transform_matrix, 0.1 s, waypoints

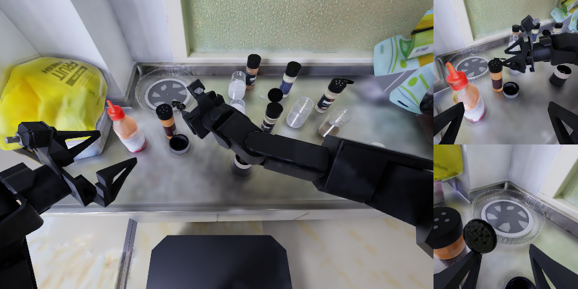R 570 89 88, 70 63 -33, 70 -70 16, 56. L 390 216 170, 77 -53 -35, -57 -82 -1, 99. Base. Camera 216 25 488, 50 -1 -86, 0 -100 1
right matrix: 0.126 0.700 0.703 0.570 0.344 -0.696 0.631 0.089 0.931 0.162 -0.328 0.088; gripper: 0.056
left matrix: 0.281 -0.568 0.773 0.390 -0.201 -0.823 -0.532 0.216 0.938 -0.006 -0.345 0.170; gripper: 0.099
base: 0.000 0.000 0.000

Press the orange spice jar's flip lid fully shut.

right matrix: 0.137 0.700 0.701 0.570 0.343 -0.697 0.629 0.086 0.929 0.154 -0.336 0.092
left matrix: 0.272 -0.567 0.777 0.390 -0.192 -0.824 -0.534 0.216 0.943 -0.004 -0.333 0.170
